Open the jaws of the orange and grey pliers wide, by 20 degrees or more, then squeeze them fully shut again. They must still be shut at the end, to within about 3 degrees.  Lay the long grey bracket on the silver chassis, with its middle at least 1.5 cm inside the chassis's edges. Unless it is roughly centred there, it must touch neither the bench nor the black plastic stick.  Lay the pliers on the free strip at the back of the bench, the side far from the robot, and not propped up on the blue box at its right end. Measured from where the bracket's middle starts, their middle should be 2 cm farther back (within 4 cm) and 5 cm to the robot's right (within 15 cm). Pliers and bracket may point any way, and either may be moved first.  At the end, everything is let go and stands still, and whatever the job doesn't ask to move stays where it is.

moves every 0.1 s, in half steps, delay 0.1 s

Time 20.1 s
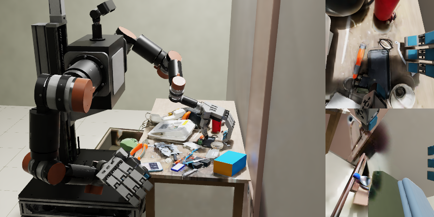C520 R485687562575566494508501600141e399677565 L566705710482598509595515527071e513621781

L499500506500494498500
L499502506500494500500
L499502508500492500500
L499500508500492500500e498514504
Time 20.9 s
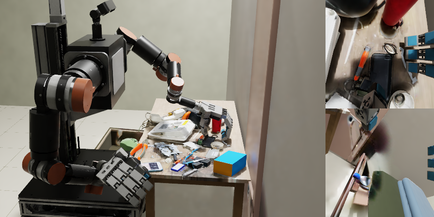C520 R485687562575566494508501600141e399677565 L565706714482598506591514539071e512624780

L498502504500496500500
L501502506500494500500
L500500504
L498500504500496500500
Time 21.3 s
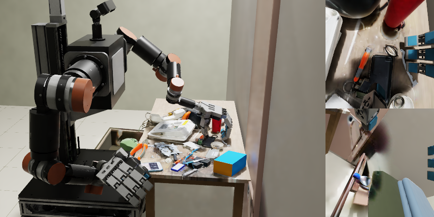C520 R485687562575566494508501600141e399677565 L565706715482598506590514542071e512625780

hold
L500502500
L500504500
L500506500
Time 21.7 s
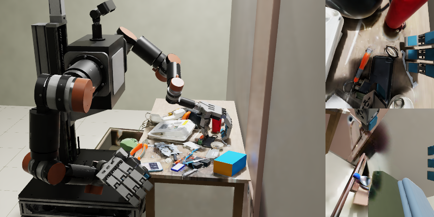C520 R485687562575566494508501600141e399677565 L565706715482598505589514543071e511625779

L500506500
L500504500
hold
hold
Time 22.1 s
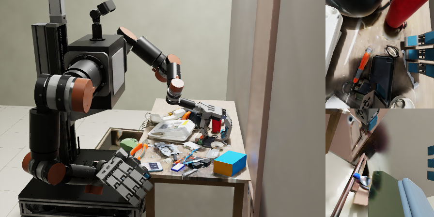C520 R485687562575566494508501600141e399677565 L565707715482598505589514543071e511626779

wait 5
L500502500
hold
hold
hold
hold
L498500496500502500500
L497500492500506500500
L497500490500510500500
L497502490500510500500
L499502490500508500500
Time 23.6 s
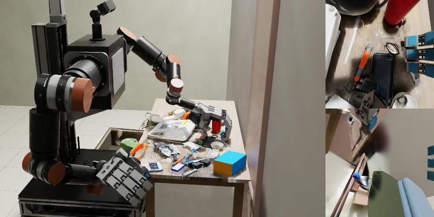C520 R485687562575566494508501600141e399677565 L564708713482598506591514538071e511625780

L499502490500508500500
L499500490500510500500
L497500490500510500500
L497500492500508500500
